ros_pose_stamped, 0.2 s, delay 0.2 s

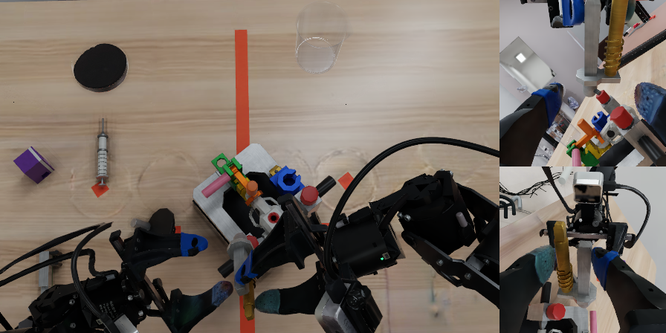R 186 -6 218, -29 89 -36, 61 46 64, 32. L 218 30 174, 23 -93 28, -63 -36 -69, 60. Camera 129 -4 816, 30 -1 -95, -4 -100 0
right_pose: {position: {x: 0.1860, y: -0.0065, z: 0.2183}, orientation: {x: -0.201, y: -0.800, z: -0.479, w: 0.301}}
right_gripper: {position: 0.0322}
left_pose: {position: {x: 0.2182, y: 0.0296, z: 0.1739}, orientation: {x: 0.290, y: -0.525, z: 0.772, w: 0.212}}
left_gripper: {position: 0.0600}

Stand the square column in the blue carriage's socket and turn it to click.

right_pose: {position: {x: 0.1857, y: -0.0063, z: 0.2185}, orientation: {x: -0.201, y: -0.800, z: -0.479, w: 0.301}}
right_gripper: {position: 0.0000}
left_pose: {position: {x: 0.2233, y: 0.0115, z: 0.1767}, orientation: {x: 0.288, y: -0.526, z: 0.771, w: 0.213}}
left_gripper: {position: 0.0592}
